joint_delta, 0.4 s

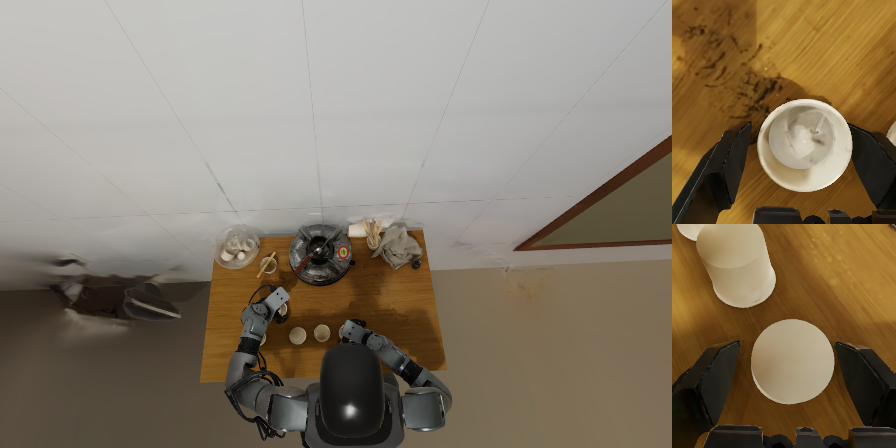R joints -19 -23 43 -15 4 42 20, 200 8 20, 34 61 -71, 88 -48 1, 67. L joints -29 54 -20 11 -9 41 -50, 276 232 26, 27 -31 -91, -74 -67 1, 68. Camera 63 34 1166, 42 0 -91, -1 -100 -1

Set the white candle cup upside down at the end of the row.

R497453384372615610598515 L498496494501501502502458
